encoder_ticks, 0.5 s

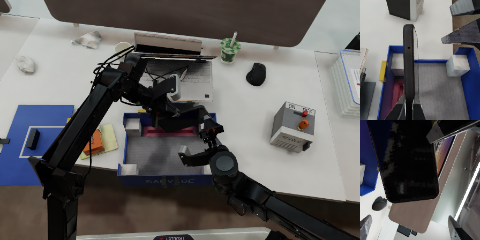R joints 49 66 43 4 41 -93, 322 -115 239, 96 10 -25, 21 29 93, 80. L joints -25 123 128 -71 47 53, 382 -19 228, -7 -79 -61, -100 2 9, 11. Camera 4 8 850, 49 -5 -87, -4 -100 4
2603,2804,2535,2099,2514,995,80,1762,3449,3508,1245,2578,2646,11

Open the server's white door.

2546,2801,2579,1849,2562,1302,66,1731,3580,3693,1101,2345,2710,0
